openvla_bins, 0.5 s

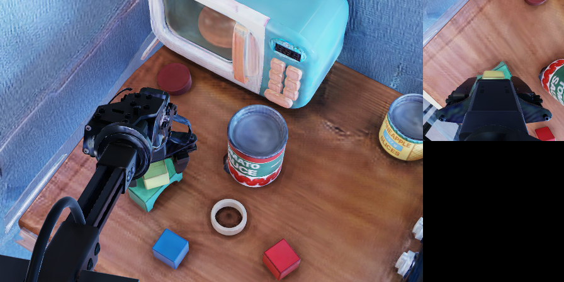R -66 29 797, -3 35 94, 95 -28 13, 45. Camera 781, 0 -45 -89

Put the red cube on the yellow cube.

152 134 102 122 123 113 253
